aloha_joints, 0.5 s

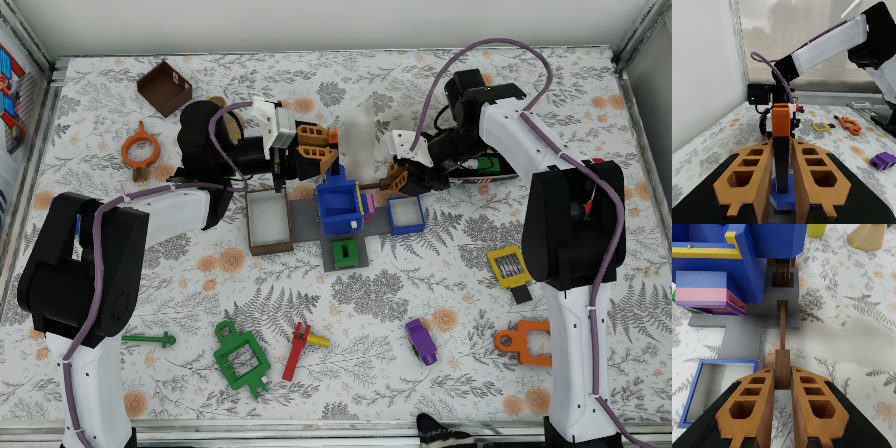R joints 10 142 116 -61 -46 -88, 455 -103 33, -10 71 -69, 99 14 0, 12. L joints -18 125 72 50 67 2, 441 9 170, 12 -99 -1, -99 -12 1, 14. Camera 5 -2 845, 42 0 -91, -1 -100 -1
[-0.316, 2.184, 1.252, 0.877, 1.168, 0.044, 0.15, 0.173, 2.484, 2.016, -1.064, -0.801, -1.538, 0.13]

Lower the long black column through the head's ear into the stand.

[-0.317, 2.221, 1.251, 0.900, 1.170, 0.046, 0.13, 0.177, 2.487, 2.029, -1.091, -0.787, -1.542, 0.00]
